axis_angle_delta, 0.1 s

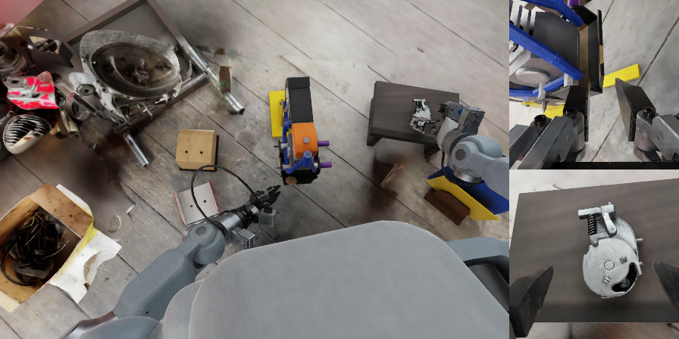R 392 -559 195, 60 -16 -78, -35 -93 -8, 85. L 278 -78 159, 41 -75 -52, -70 12 -71, 22. Camera 102 32 1203, 24 -5 -97, -22 -98 0

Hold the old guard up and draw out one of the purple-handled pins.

right position: -1.9 2.6 0.2; rotation: 0.94 0.19 -0.29 5.3; gripper: 7.9
left position: 0.0 0.0 0.0; rotation: -0.64 0.26 -0.72 0.1; gripper: 2.3
